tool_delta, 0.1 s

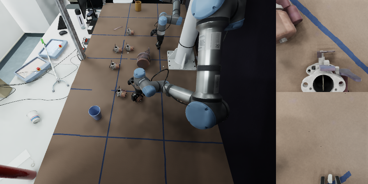R 214 1004 1261, 0 100 0, 53 0 85, 21. L 3 997 618, 0 100 0, 77 0 64, 88. Camera 1017, -1 83 56, 100 1 0

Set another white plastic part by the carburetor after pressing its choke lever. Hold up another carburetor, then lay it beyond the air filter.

R500500500500500500479 L500500500500500500461
